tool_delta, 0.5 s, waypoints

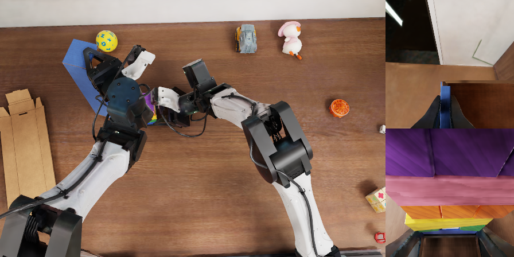R -102 878 387, -84 53 -7, -9 -2 100, 50. L -217 595 403, -62 -3 78, -1 100 2, 8. Camera 896, 0 93 37, 100 0 0

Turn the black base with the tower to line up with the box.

R502494502484498513498 L500500500500500500492
